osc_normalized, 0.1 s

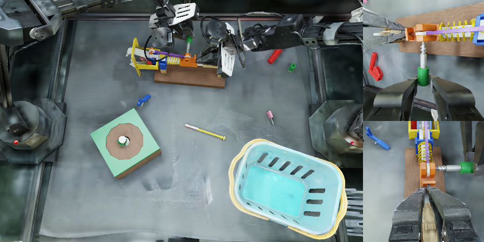R 205 -38 97, 8 78 -62, 100 -9 2, 0. L 284 -6 100, -10 -46 -88, 11 88 -47, 16. Camera -248 -5 862, 32 2 -95, 2 -100 -2

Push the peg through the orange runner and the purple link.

[0.000, 0.000, 0.000, 0.000, 0.000, 0.000, 1.00, 0.000, 0.000, 0.000, 0.000, 0.000, 0.000, 1.00]
